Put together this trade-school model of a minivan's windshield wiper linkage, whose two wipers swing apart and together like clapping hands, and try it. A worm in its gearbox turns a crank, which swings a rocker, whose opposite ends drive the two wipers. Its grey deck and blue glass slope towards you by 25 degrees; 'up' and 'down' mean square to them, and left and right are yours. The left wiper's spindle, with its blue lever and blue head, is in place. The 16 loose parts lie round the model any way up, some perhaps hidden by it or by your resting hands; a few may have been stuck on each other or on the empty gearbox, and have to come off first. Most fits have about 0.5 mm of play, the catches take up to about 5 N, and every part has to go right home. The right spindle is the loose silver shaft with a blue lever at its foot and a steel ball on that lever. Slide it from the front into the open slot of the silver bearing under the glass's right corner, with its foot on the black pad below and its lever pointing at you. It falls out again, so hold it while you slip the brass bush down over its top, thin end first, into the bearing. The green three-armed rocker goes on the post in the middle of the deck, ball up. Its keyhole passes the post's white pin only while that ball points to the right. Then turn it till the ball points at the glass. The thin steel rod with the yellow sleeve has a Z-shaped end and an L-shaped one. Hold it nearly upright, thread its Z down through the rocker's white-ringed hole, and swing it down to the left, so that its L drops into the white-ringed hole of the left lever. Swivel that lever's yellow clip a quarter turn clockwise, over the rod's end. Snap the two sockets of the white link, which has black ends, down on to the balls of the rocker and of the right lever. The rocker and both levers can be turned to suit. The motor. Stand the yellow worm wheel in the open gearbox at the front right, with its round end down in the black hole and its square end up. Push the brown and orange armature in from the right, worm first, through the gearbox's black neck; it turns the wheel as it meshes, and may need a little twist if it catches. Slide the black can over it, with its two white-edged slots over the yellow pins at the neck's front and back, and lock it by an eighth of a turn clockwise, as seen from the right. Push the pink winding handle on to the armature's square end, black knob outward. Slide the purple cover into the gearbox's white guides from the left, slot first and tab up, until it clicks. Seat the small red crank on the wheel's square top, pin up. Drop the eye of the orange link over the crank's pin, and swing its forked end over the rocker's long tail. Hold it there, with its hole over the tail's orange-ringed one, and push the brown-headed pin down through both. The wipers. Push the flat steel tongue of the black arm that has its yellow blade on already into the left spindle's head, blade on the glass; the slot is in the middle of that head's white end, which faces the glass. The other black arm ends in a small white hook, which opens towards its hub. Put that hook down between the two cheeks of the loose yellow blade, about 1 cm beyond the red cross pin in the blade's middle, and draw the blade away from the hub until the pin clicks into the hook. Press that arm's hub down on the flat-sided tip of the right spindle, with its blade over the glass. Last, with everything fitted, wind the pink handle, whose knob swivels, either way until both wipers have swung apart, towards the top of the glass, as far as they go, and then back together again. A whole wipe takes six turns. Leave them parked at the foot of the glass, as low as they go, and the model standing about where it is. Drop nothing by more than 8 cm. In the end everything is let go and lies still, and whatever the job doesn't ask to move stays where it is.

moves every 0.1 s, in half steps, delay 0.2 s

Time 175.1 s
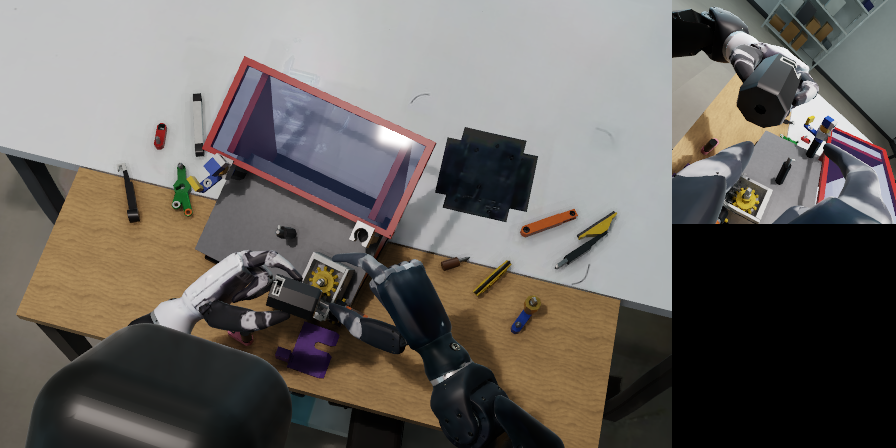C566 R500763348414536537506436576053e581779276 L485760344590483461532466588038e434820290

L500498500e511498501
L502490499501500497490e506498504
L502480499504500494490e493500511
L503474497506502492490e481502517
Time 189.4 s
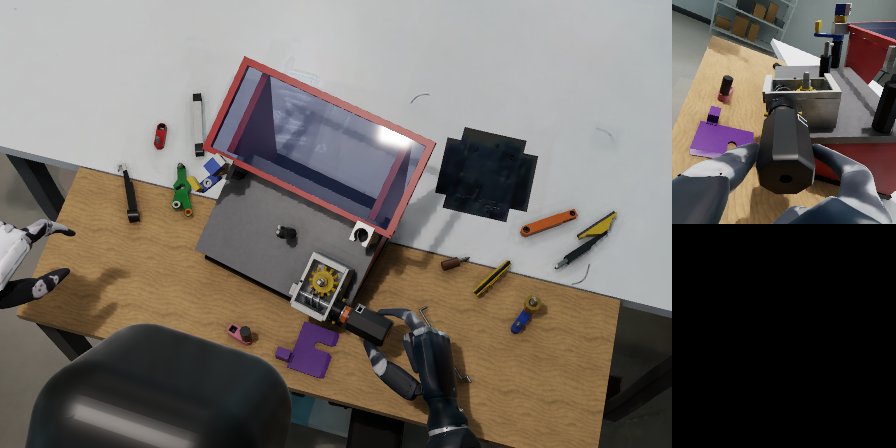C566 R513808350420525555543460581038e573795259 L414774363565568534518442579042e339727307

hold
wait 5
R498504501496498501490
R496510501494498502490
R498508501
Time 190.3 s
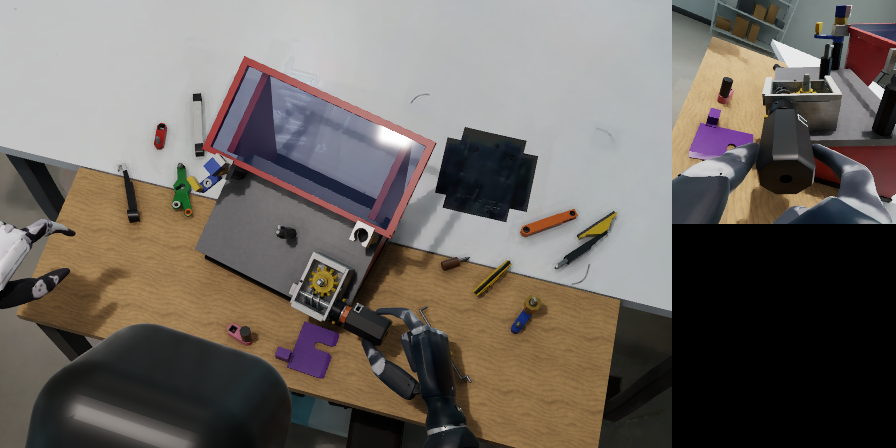C566 R512808350420524554543461581038e573795259 L414774363565568534518442579042e339727307

R498504501
hold
hold
hold
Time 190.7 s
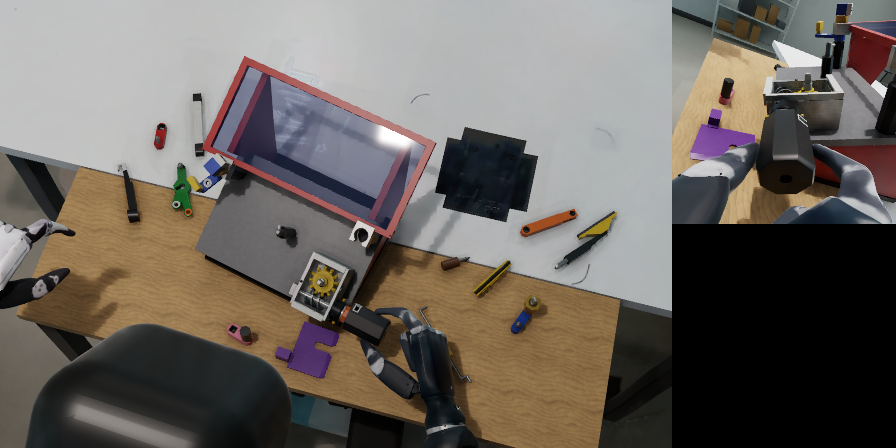C566 R512809350419525554543462582038e573795259 L414774363565568534518442579042e339727307

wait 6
R498500501
R496500501
R494500502
R494500502
R495500504
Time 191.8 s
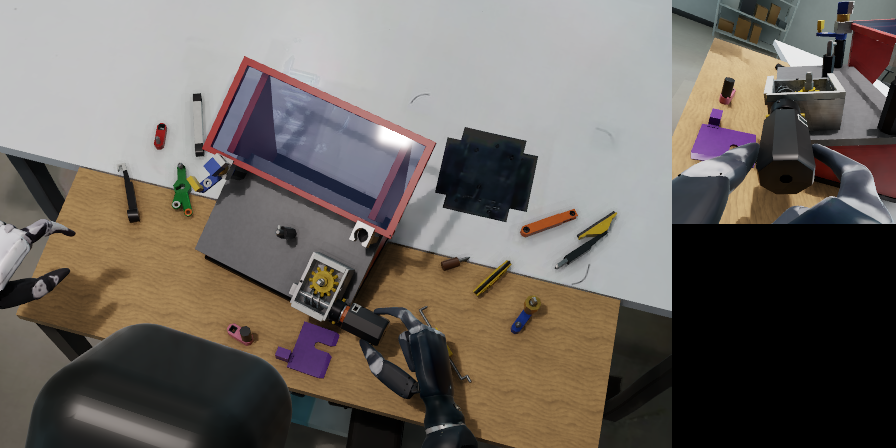C566 R511809350419525553543463582038e573795260 L414774363565568534518442579042e339727307

R495500504
R495500504
R495500504
R497502503
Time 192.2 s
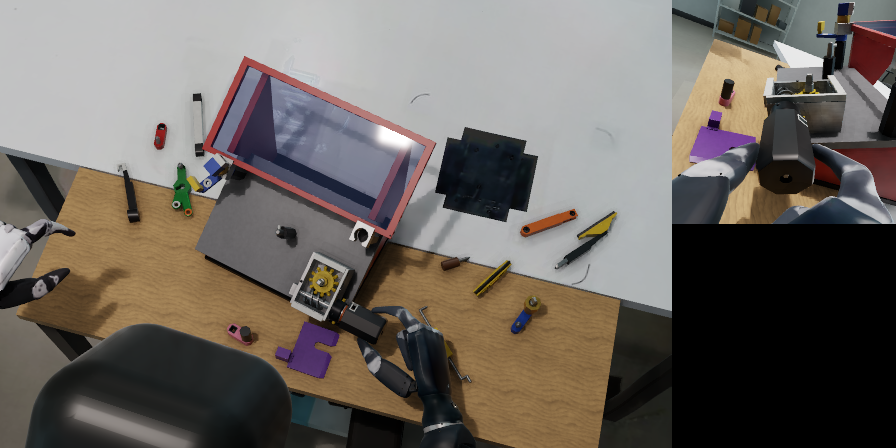C566 R511809351419525553543463582038e572796260 L414774363565568534518442579042e339727307

R497502503
R497500503
hold
hold
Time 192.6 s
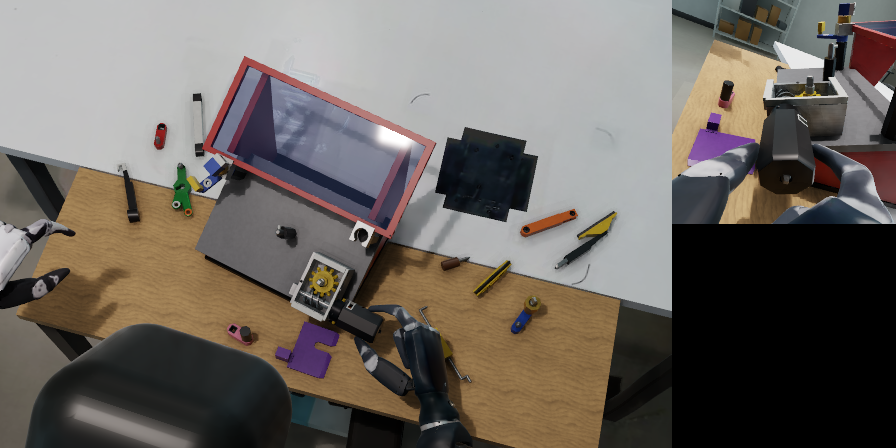C566 R510809351419525553543463582038e572796261 L414774363565568534518442579042e339727307

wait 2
R496502501
R495502504
R493502504
R493502504
R497502503
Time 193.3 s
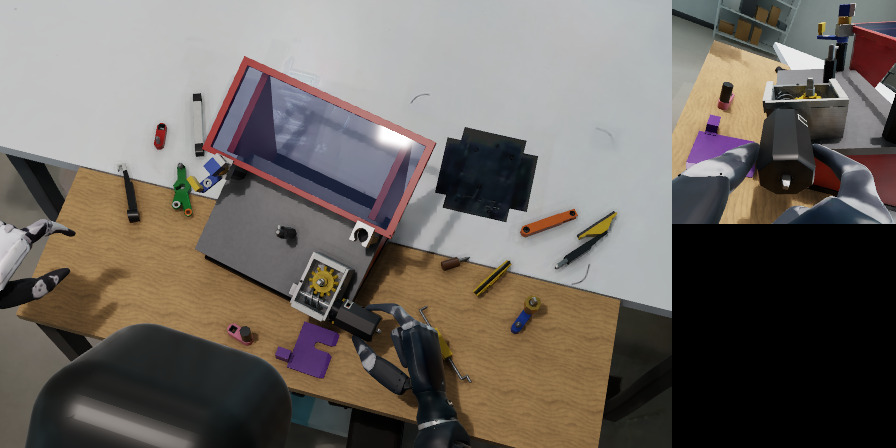C566 R509809351419524553543463582038e571796261 L414774363565568534518442579042e339727307

hold
hold
hold
hold
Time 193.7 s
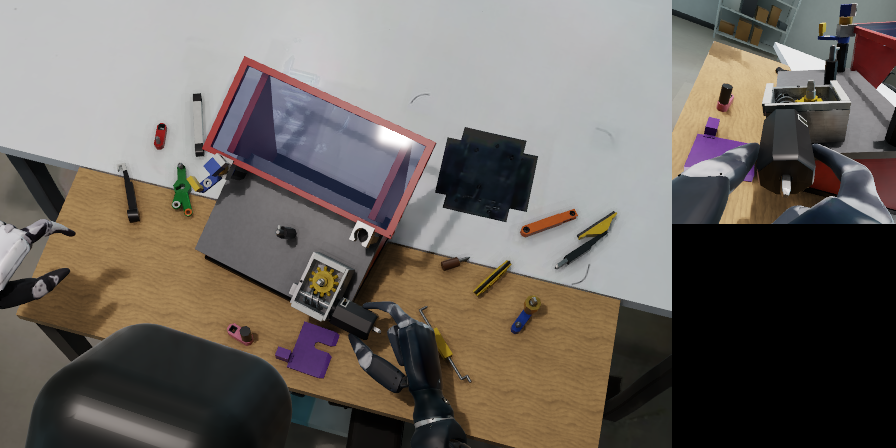C566 R508809352419524553543463583038e570797262 L414774363565568534518442579042e339727307

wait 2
R499502503
R497502503
R495502504
R493502504
R492500503
R494500502
R496500501
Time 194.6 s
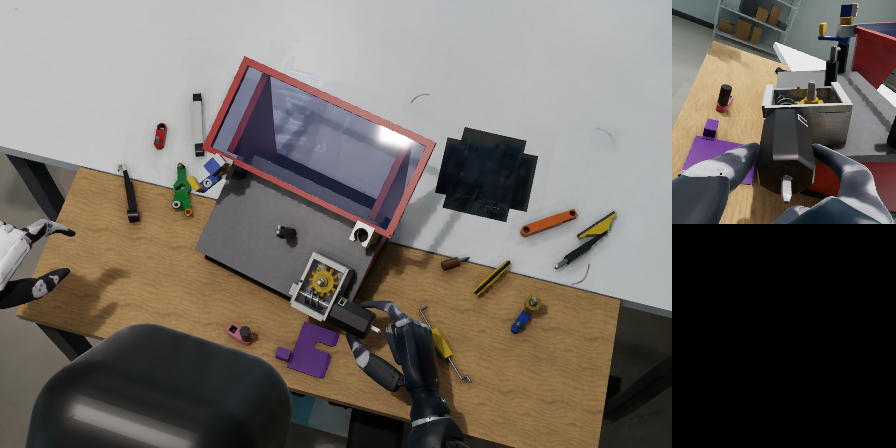C566 R507809352419525553543463582038e570797263 L414774363565568534518442579042e339727307

R496500501
R496500501
R496500501
hold
hold
R496500501
R496500501
R496500501
R496500501
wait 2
R496500501
R500500500487500506490
R504498499476500510490
R501498497472498512490
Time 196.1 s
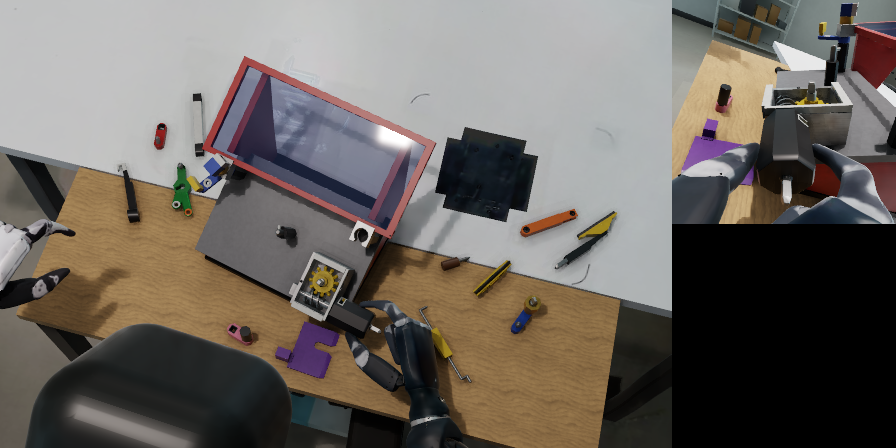C566 R507809352419525553544466583038e570797263 L414774363565568534518442579042e339727307

R502498499473498513490
R500496500473500513490
R499496498473500513490
R499496498473498513490e524466528
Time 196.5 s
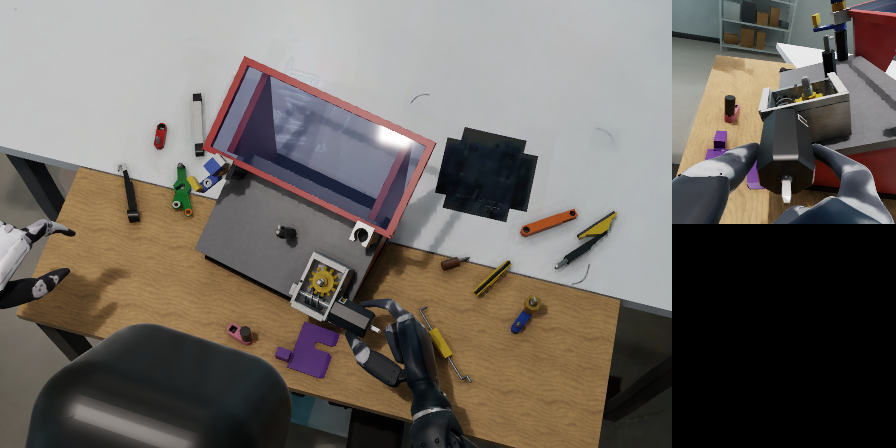C566 R507808353417526548546485587038e571795264 L414774363565568534518442579042e339727307

R499496498475498513490e529458535
R501494502476496510490
R501494502475498513490
R500494500475498515490
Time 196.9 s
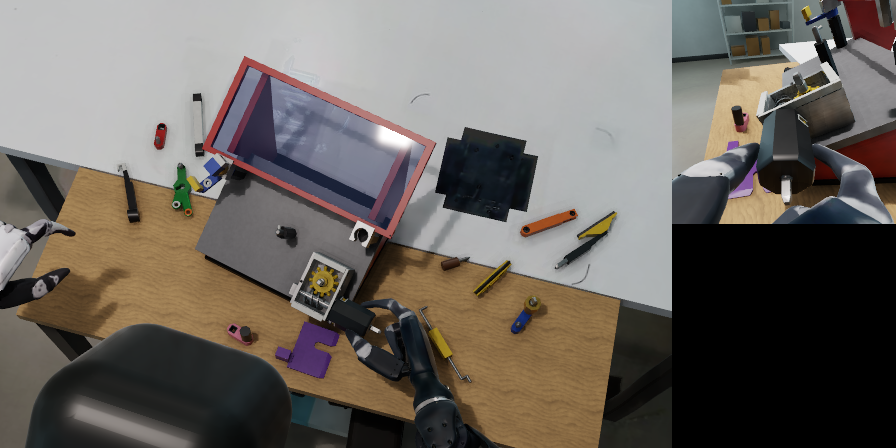C566 R507808353414527544547508588038e575791268 L414774363565568534518442579042e339727307

R497496499475498515490e521458531
R498496501473498513490e526450538
R502492506474498511490
R501494504477498512490
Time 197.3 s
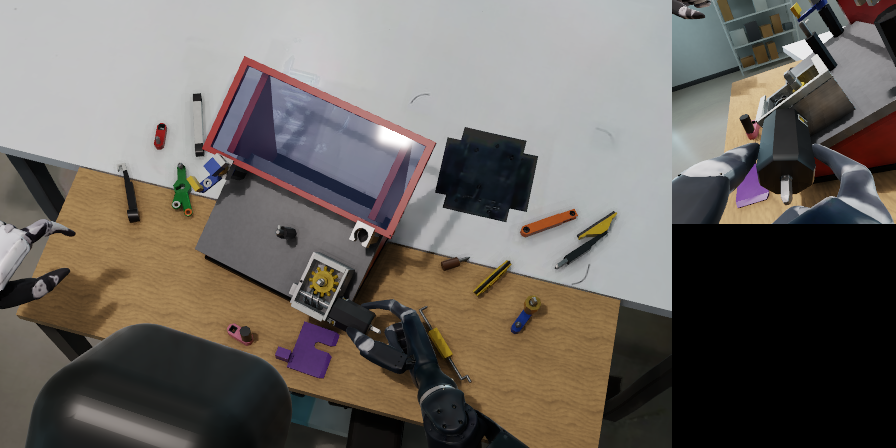C566 R507808353411525539545530584038e577786273 L414774363565568534518442579042e339727307

R499494503475498515490e516460528
R498496501484498510490e514466523
R501494502
R498496501
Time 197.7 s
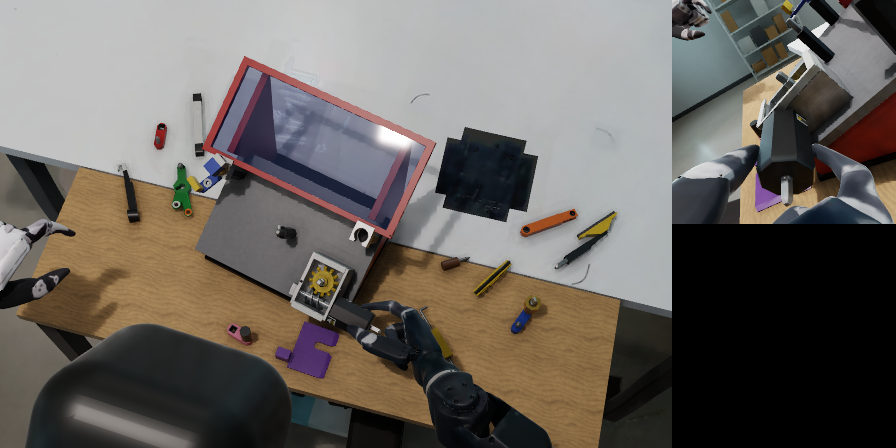C566 R507808353409523534541547578038e580780277 L414774363565568534518442579042e339727307

hold
hold
R499498498497500503522
R499498498499500503522
R497498499499500503517
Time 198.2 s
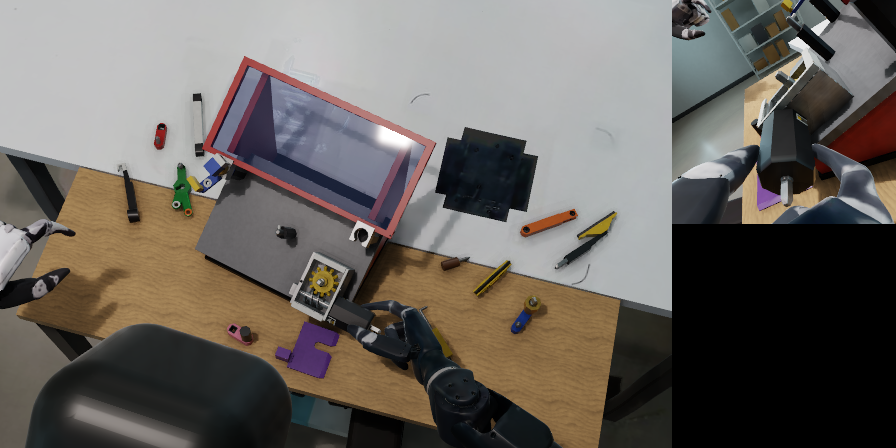C566 R507808353409524533541548578038e580778279 L414774363565568534518442579042e339727307

R500498500502500499505
hold
hold
hold
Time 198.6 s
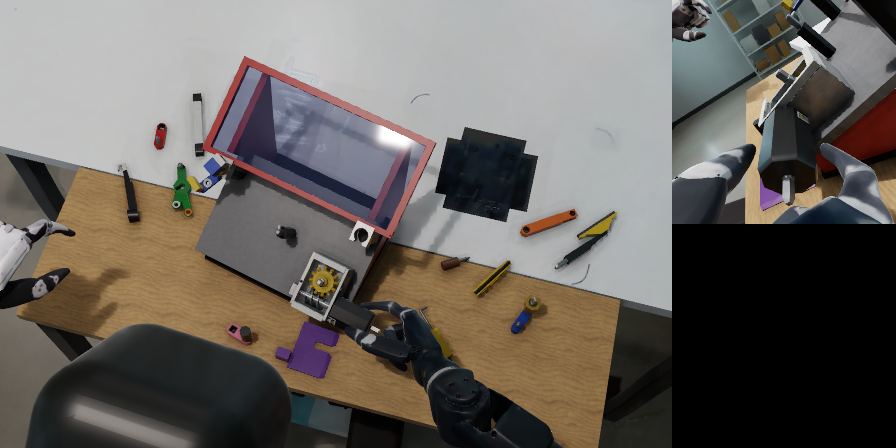C566 R507809353408523533540549577049e580778279 L414774363565568534518442579042e339727307

R506494500
R511490501
R519486500
R527480499e527448506
R521486499e523452507
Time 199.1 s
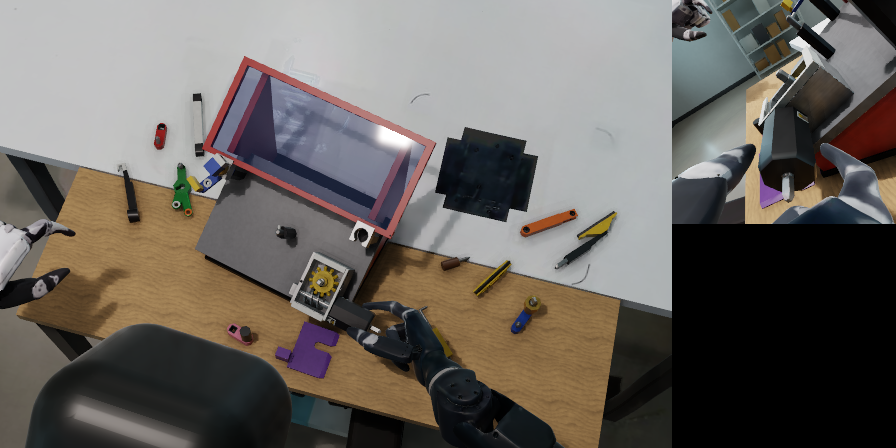C566 R508808352408523533540549577049e581777278 L414774363565568534518442579042e339727307

R518478509
R508482510
hold
hold
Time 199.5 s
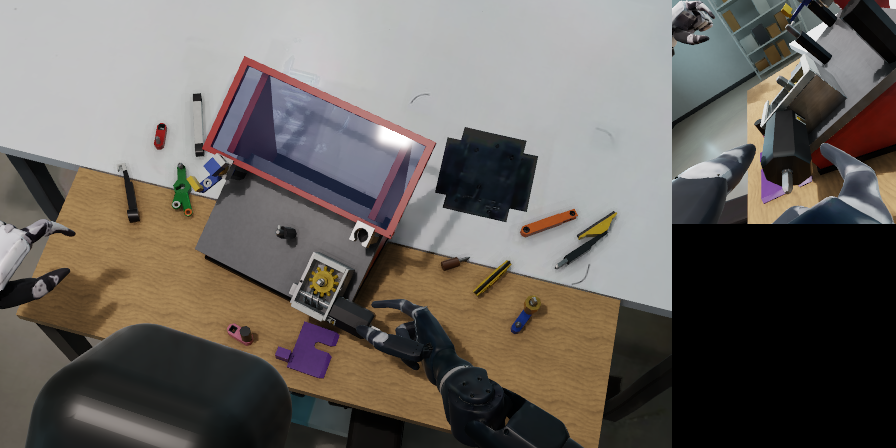C566 R511806352408524533540549577049e584771279 L414774363565568534518442579042e339727307

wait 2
R521490493503500497500 L520514491510508509500
R540478486508500493500 L541528484517518519500
R550478481519502481488 L552536480520520521500
R553484476527502474488e531450468 L555532481520520521500
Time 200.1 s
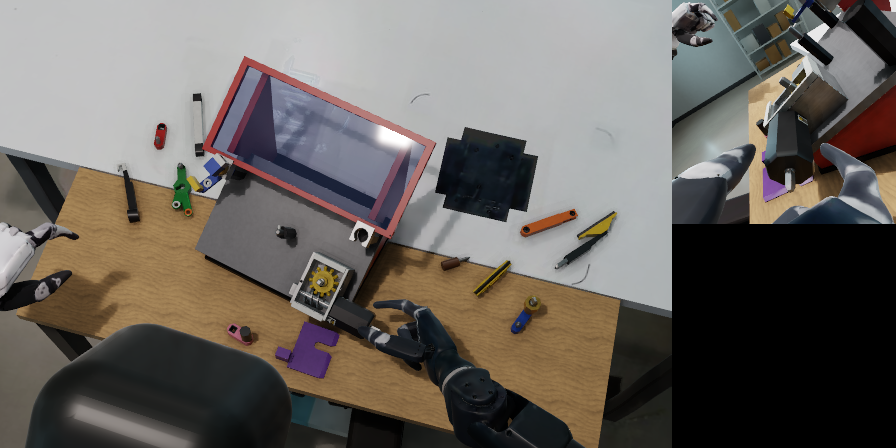C566 R512805351408524532540548578049e585770278 L415777362561571535526440576042e339730307

R556484466527502474494e533444459 L555530481519520519500
R570468470529502473500 L554526484518520517500
R556468485521504482500 L533516491511510509500
R555484475515504482500 L526524489509506508500
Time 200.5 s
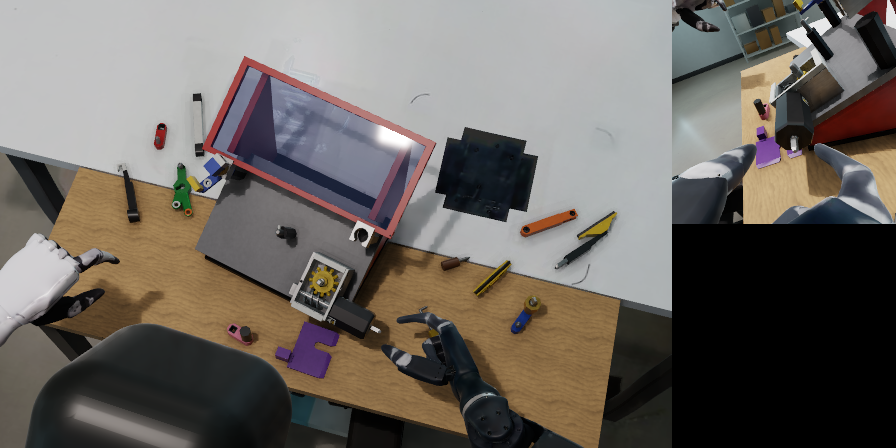C566 R520801346413532536545526585043e590762271 L426783358554576536548436560042e339743308

R558482465519502476500 L535528486515514518500e510566492
R553488469514504480500 L532520489510512511500
R557490468514506478500 L536516488512514511500
R559482463519506475500 L544522485518518517500
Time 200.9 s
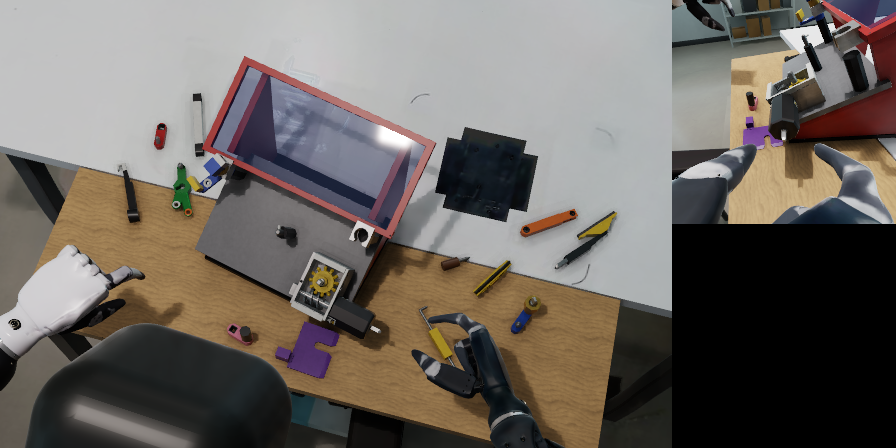C566 R530796342418538542548507588043e594756262 L432789355549578539560438551042e340757305

R549488471513506483500 L536518488512514511500e516556499
R551488470512506479500 L540518488513514513500e520564495
R555482464518506471500 L547522488518516517500
R560476460520508466500 L554530479517522519500
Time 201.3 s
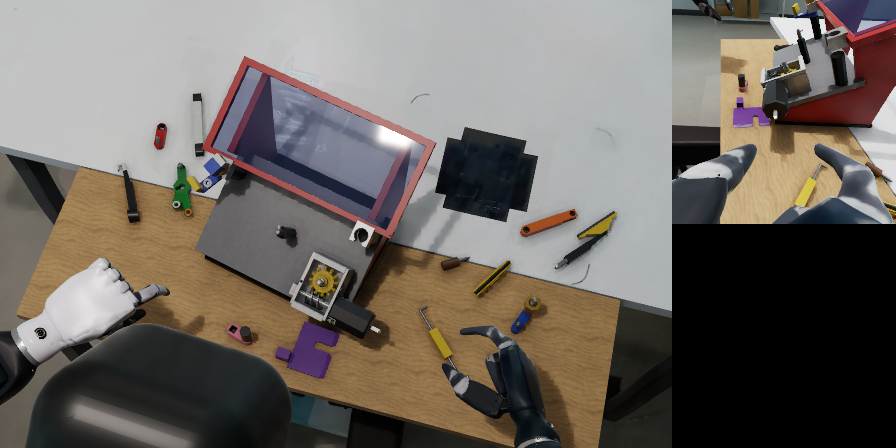C566 R539792336424543549550489586043e596750253 L439793353544579542571441537042e342766307

R560480460518508466500 L557528481522524520500
R557480462517508464500 L557528483522522522500e544568517
R553480463516510465500 L559528482520522521500e548570517
R547480465516510465500 L559524482519522519500
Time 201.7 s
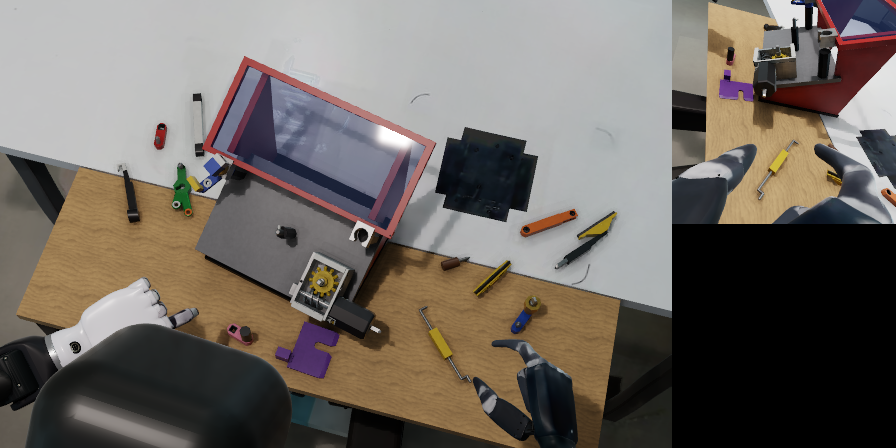C566 R549786330438551560546462580043e597743243 L449802348535581548587453515042e349777310

R543480466515510463500 L560526484522522520500
R539480466512510462500 L559528482522522522500
R533478468510510463500 L561528479520522521500
R529470467509510463500 L561526479520524521500
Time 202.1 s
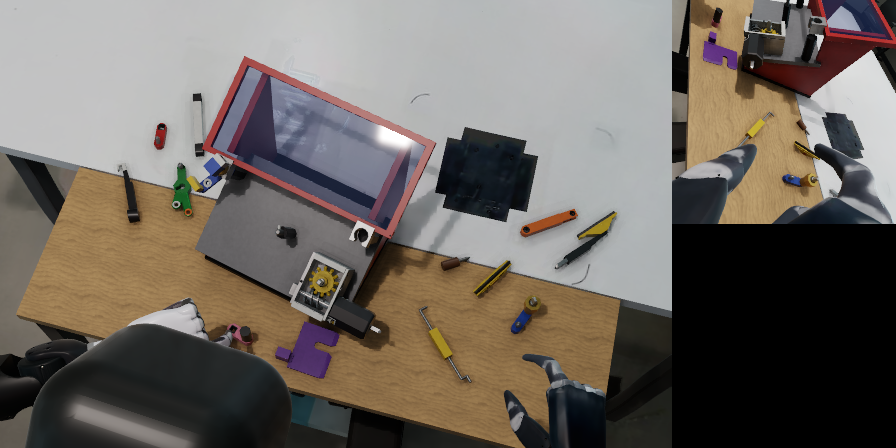C566 R556781324453556569540444573043e597737238 L457808345530579554594465499042e357786314

R524462466506510462500 L561526481522524522500
R516476478503506478500e492478471 L559526482522524522500
R509490490501504491500e495494479 L556522483520522521500e562500565
R506520485492502501500 L539510489513516513500e543484557
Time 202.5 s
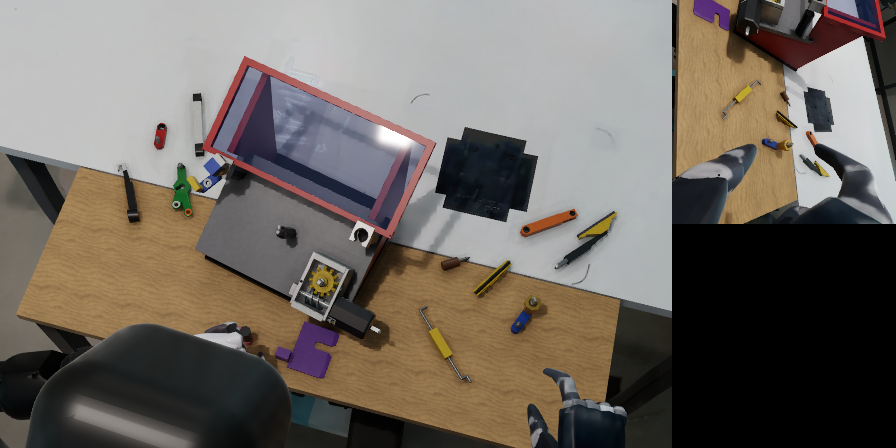C566 R561774319471559575528430566043e596732233 L467815341525575561597483480042e367792322

R502520489492502501500 L531506498511512509500
R501508497 L528510503511510509500
L528516497509510508500e536488538
L520510497506506504500e526480538
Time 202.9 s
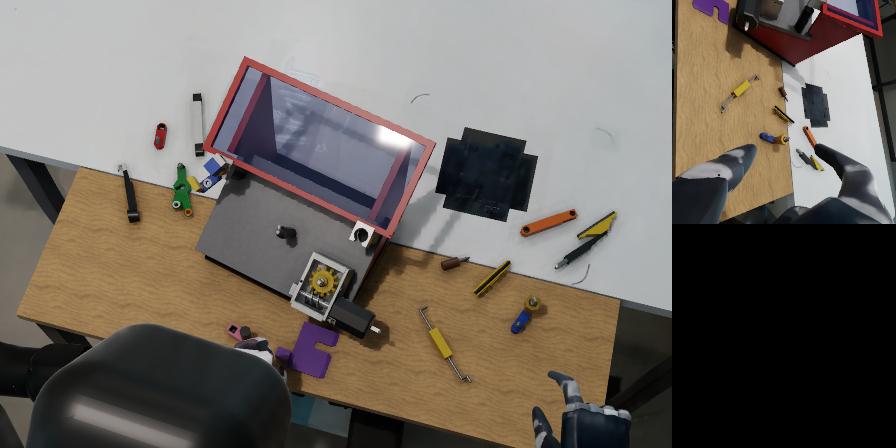C566 R561774318473561575528430566043e595731231 L474819339524572565595495470042e376791331

L513506506505504502500
L510506509
Re499508490 L508508510
Re498510488 L507510508e507488514
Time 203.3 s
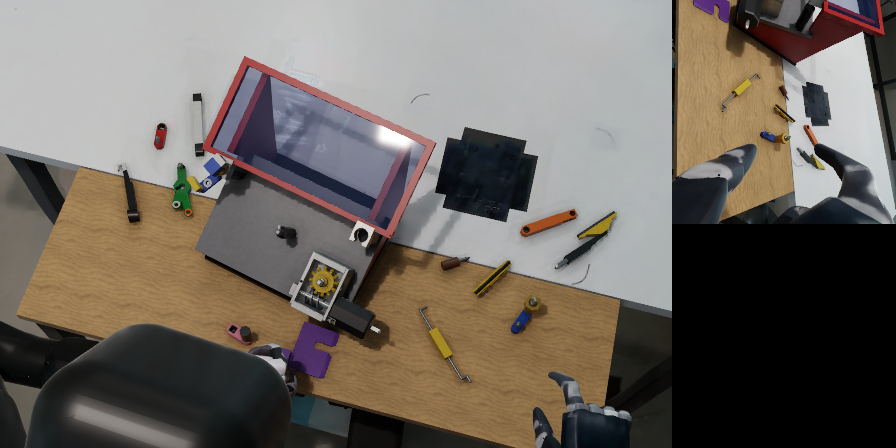C566 R562774318474561575528431566043e595731231 L476822339524571566594500466042e380789336

R501518489 L510510509e510486518
R500508494 L508508510
R499490504 L504502507
R499490504 L503498503
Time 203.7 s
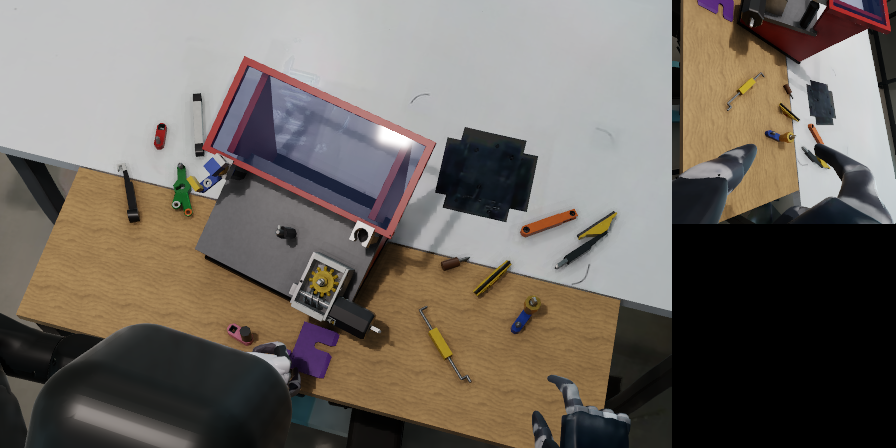C566 R562776317474562574528432568043e595732229 L478824340524571566594500466042e381788338

R501496502 L503498501
hold
hold
hold
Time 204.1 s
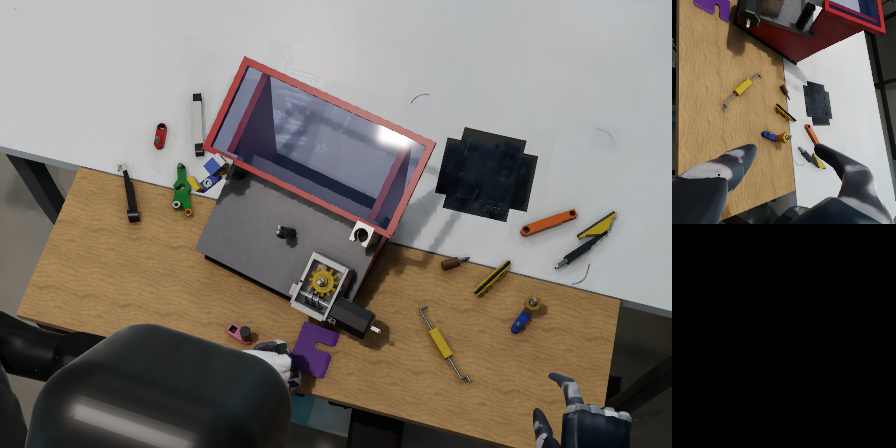C566 R562774318474561574528431567043e595732229 L478824341524571566594500466042e381788338

L504502505
L506508511
L506510513
L506510511
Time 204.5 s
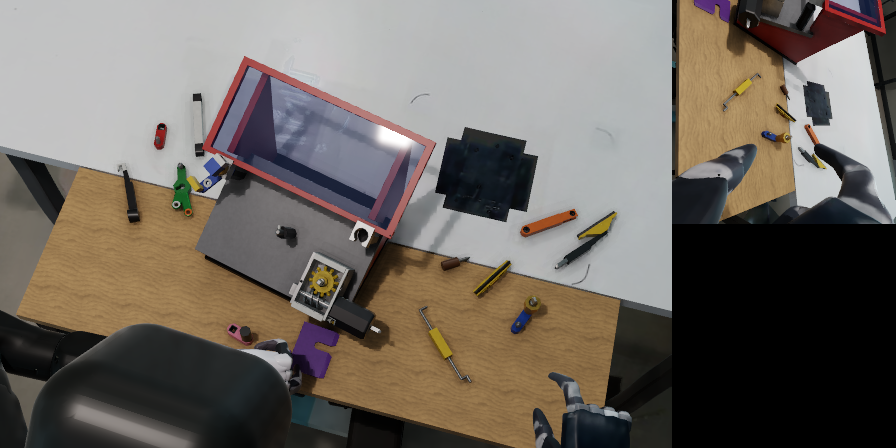C566 R562774318474561574528431567043e595732229 L478825342524571566594500466042e382788338

L504508507
L504506507
L504506507
L504506505
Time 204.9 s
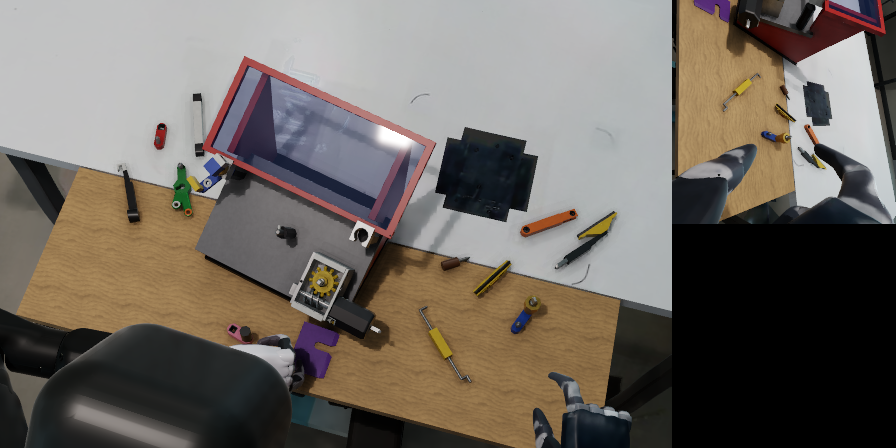C566 R562774318474561574528431567043e595732229 L479827344524571566594500466042e382788338

L504506505
L501506504498498501482
L499506503498498501482
L498504501498498501492e502494506
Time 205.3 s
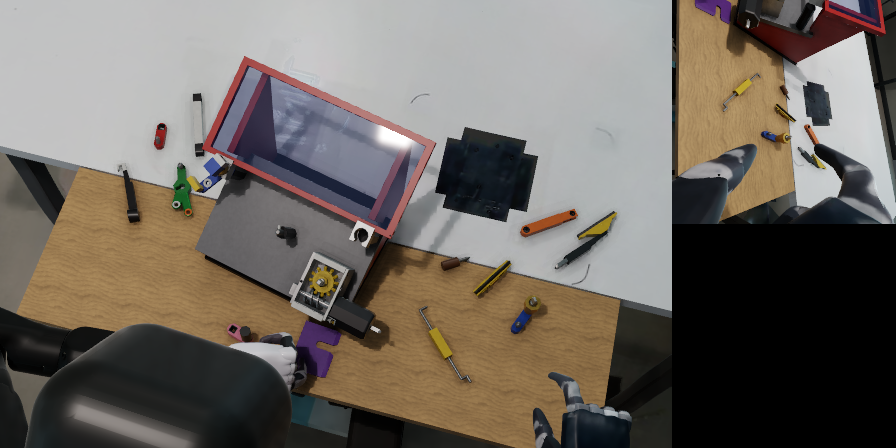C566 R562774318474561574528431567043e595732229 L480827345525570566594499466037e383788339

Le503494508
hold
hold
L499502498500500500479
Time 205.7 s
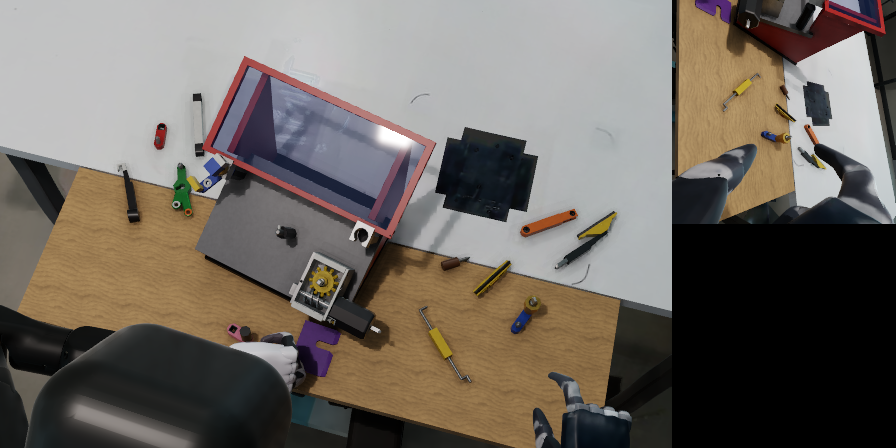C566 R562774318474561574528431567043e595732229 L480827345525571566594499466024e383788339

L499500498500500500479
L499502498501500502486
L500502500501500502486
L500502500500500500486
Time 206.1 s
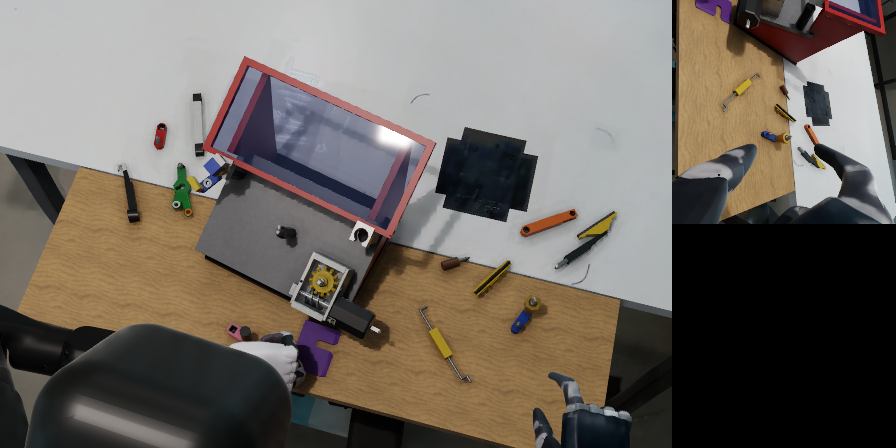C566 R562774318474561574528431567043e595732229 L480827345525571566594499466018e383788339

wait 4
L494476496
L490448489
L473432471509504489490
L461428459517506475490
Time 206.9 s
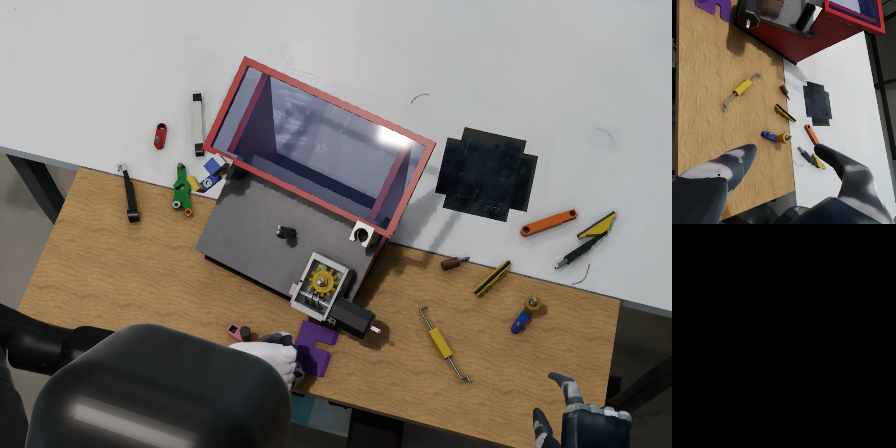C566 R562774318474561574528431567043e595732229 L478825343523572566594500467018e381787339

L450436473520504472490
L447444488521504474490
L457448534523504481490
L466450569526504485490
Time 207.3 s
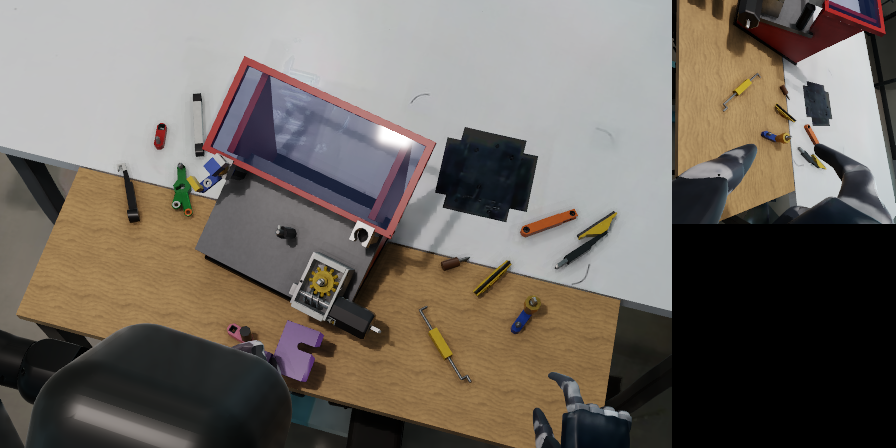C566 R562774318474561574528431567043e595732229 L473812339536557573592490462018e372783335

L480456589529502492490
L486466583525502498490
L494470568519504500490
L494478557518502502490e496486506
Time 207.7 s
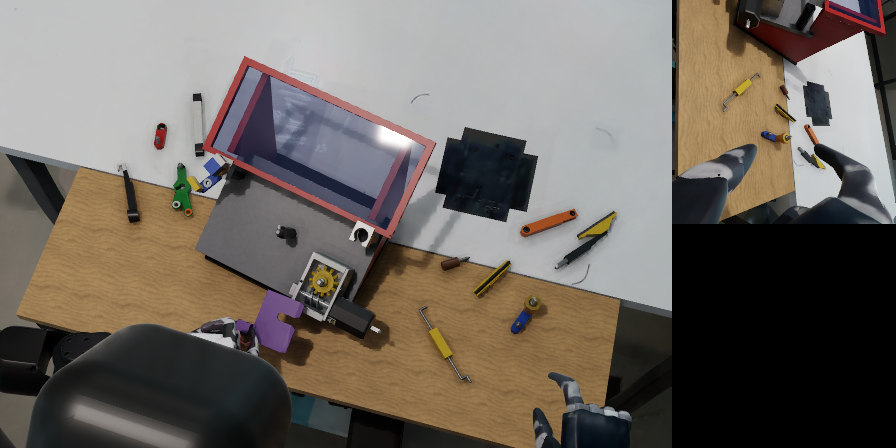C566 R562774318474561574528431567043e595732229 L467806350543543579590489457018e363775333

L497482546514502504490e499492503
L497488535512502504490
L497490528510504505490
L498488520507502502490
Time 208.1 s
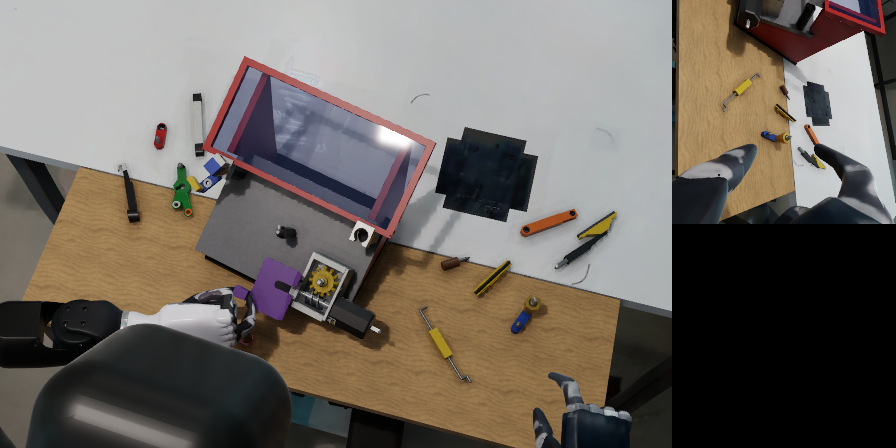C566 R562774318474561574528431567043e595732229 L466804360544537582589496454018e363772335

L503492516
L506496511
L506498513
L510498511
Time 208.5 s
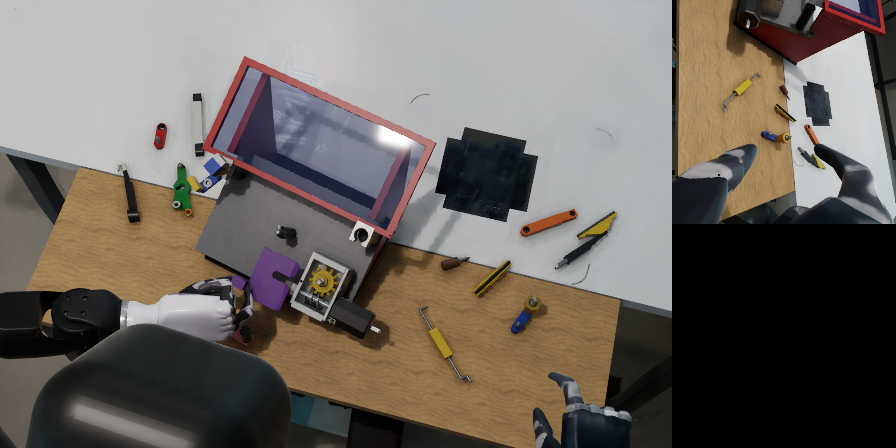C566 R562774318474561574528431567043e595732229 L465804364543535583589499454018e363771336

L511498513
L510496509
L508492504
L506490500
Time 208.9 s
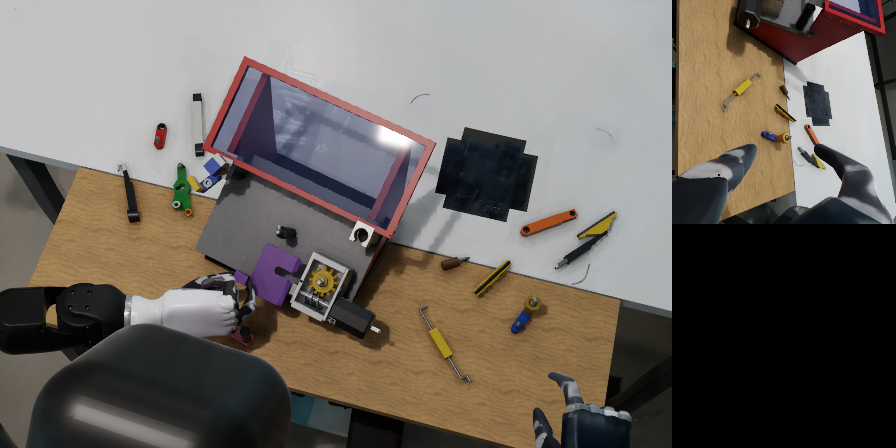C566 R562774318474561574528431567043e595732229 L466806366543536583589500454018e364772337

L506490498
L506490498
L506490498
L504490501
L503494501
L502496499
hold
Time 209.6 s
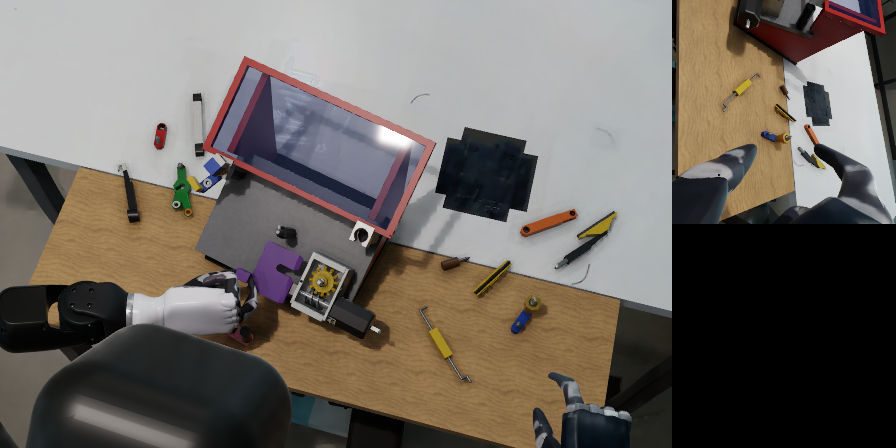C566 R562774318474561574528431567043e595732229 L466806366544535583589500454018e365772337

hold
L503498503
L506500504497502499490
L509500508497502497490
L508500510497500497490
L508500504
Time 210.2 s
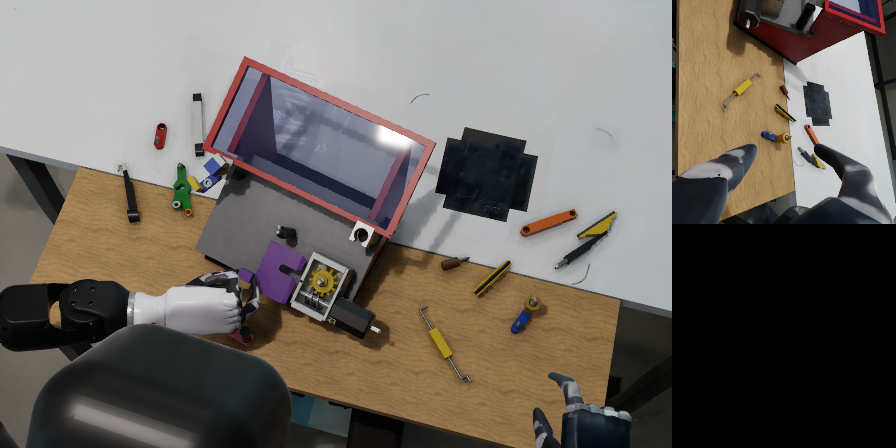C566 R562774318474561574528431567043e595732229 L467805366545535582588498452018e365772337

L509500497
L507500496
L501502497
hold
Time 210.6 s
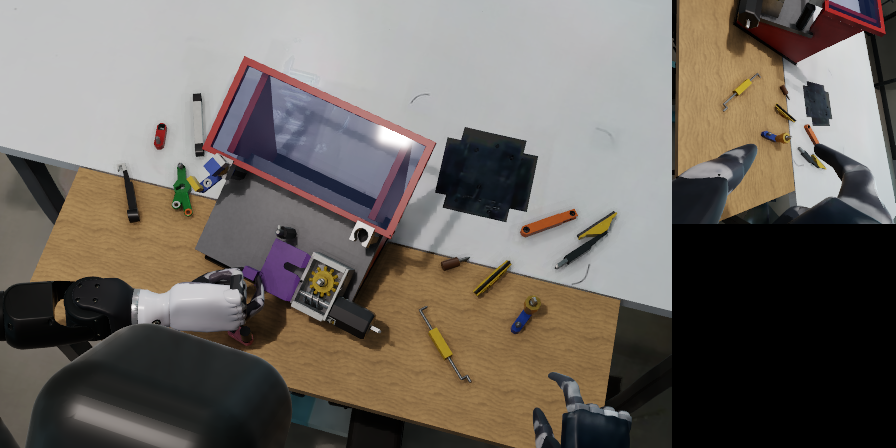C566 R562774318474561574528431567043e595732229 L469805367546535582588496452018e367773338

L498504501
L498504501
L498504501
hold
hold
L498502501499500503490
L499502503
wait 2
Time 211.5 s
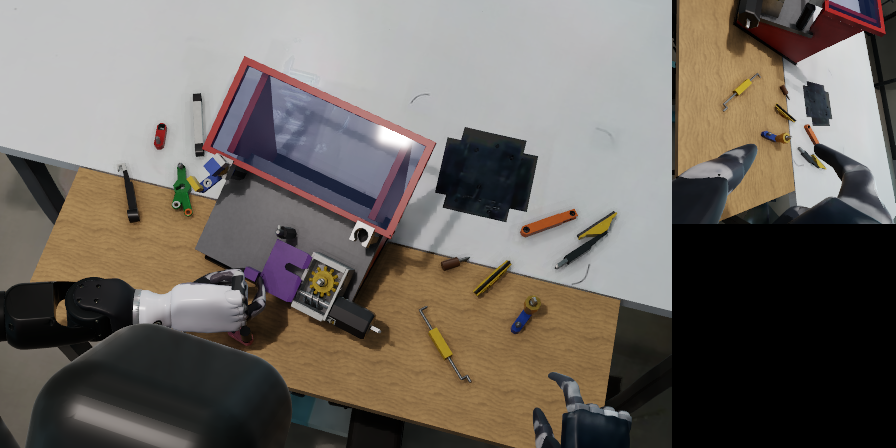C566 R562774318474561574528431567043e595732229 L469805367546535582588497452018e367773338

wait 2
L500502500
L500504500499500503490
L501506502
L501504502
L499506503
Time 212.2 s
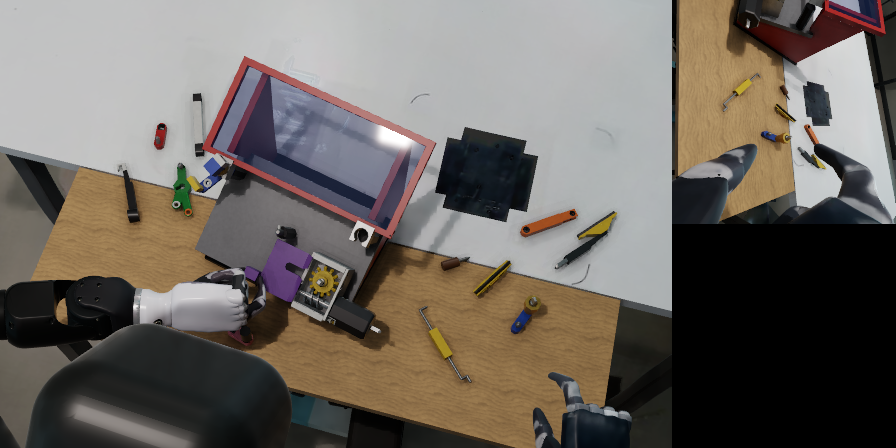C566 R562774318474561574528431567042e595732229 L469805367546536581588497452018e367773338

L501504502
hold
hold
hold
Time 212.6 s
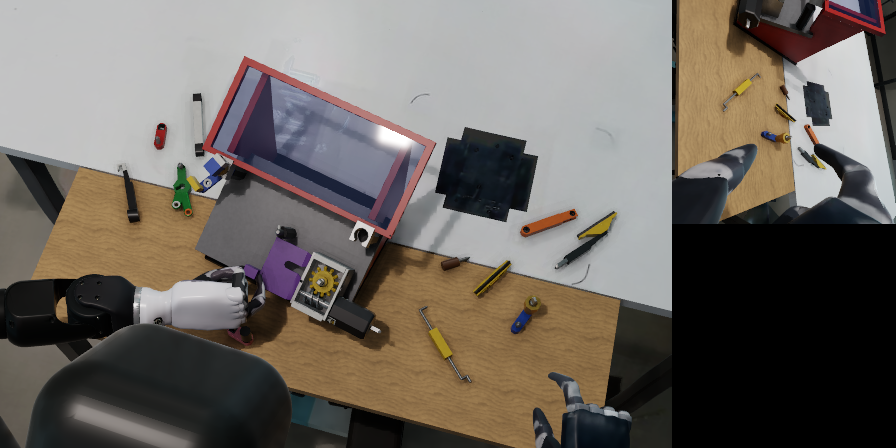C566 R562774318474561574528431567042e595732229 L469805368545536582588498453018e367773339

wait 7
L501502497
L502502495
L504500494498500501490
L506500494
L506502494
L503502497
L501500497499500503490
